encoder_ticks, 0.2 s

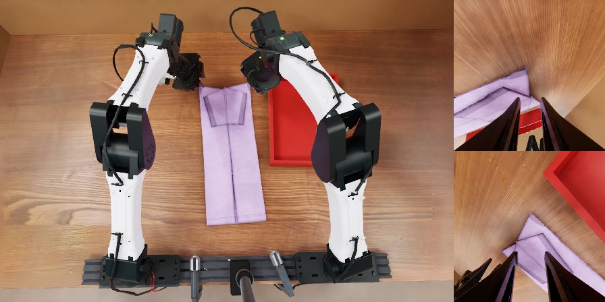R joints 18 135 119 -54 -8 70, 509 -54 87, 27 24 -93, -72 -59 -37, 30. L joints -9 144 127 -57 23 -87, 532 95 56, 18 -44 -88, 94 -19 29, 27. Camera 62 26 791, 31 -1 -95, -2 -100 0
2255,3584,3407,1439,1952,2842,30,1946,3691,3491,1405,2311,1053,27

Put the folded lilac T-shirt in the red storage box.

2250,3644,3459,1452,1920,2960,30,1949,3691,3496,1404,2319,1054,28
